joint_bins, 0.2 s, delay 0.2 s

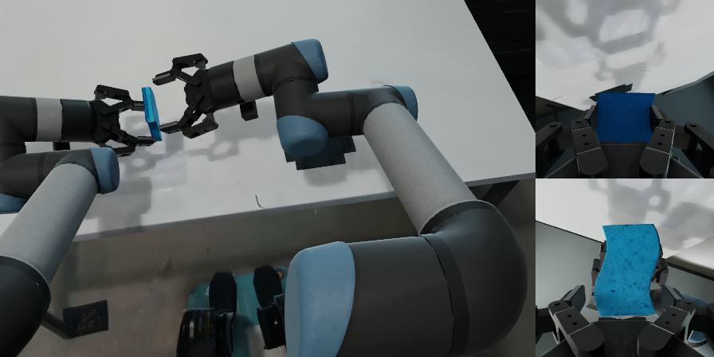R joints -180 -52 77 -122 -19 78, 728 113 164, 5 95 -32, -95 -6 -32, 85. L joints -181 -51 85 -149 -151 -98, 732 151 109, 19 -87 -45, 95 4 32, 56. Camera 136 -9 856, 51 -6 -86, -12 -99 0

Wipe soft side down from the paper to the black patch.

113 117 137 155 127 102 254 125 123 120 159 149 167 46
